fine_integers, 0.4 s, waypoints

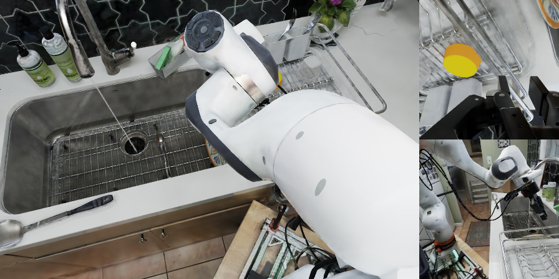R 335 -477 165, 3 -53 -85, 95 28 -15, 28. Camera 136 -2 748, 25 -40 -88, -86 -51 -2
33509,-47748,16509,15883,22220,-6130,2783

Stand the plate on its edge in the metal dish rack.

33722,-42155,9650,12041,27256,-5469,2855
